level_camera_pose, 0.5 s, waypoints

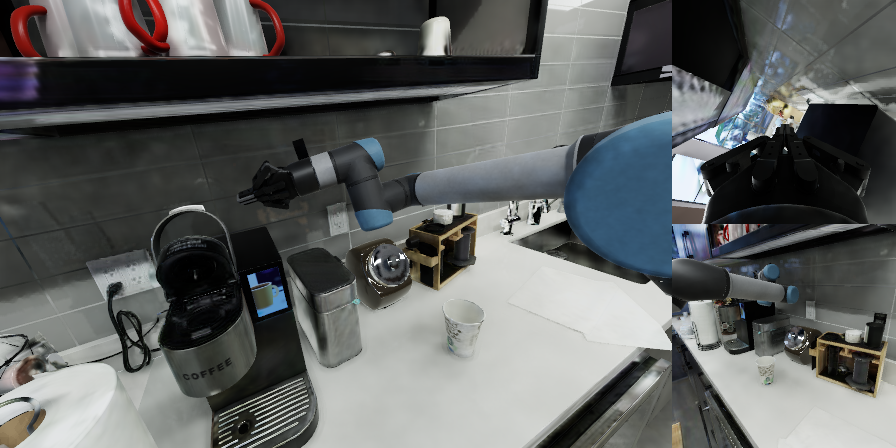R -205 101 518, -97 18 -14, 8 85 52, 1. Camera 702, -4 34 94, 99 12 0
R449525380403518486508585552001

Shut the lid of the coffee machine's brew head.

R436526373403518486508585552000
